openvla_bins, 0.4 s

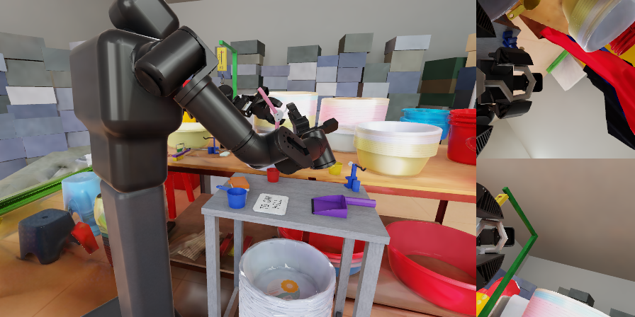R 225 -214 1019, -23 -75 62, 28 56 78, 42. L 205 -188 1010, 80 31 -51, -29 -55 -78, 94. Camera 360, 0 -96 -28

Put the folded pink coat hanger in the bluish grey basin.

141 120 129 128 128 128 0 115 136 125 128 128 128 255
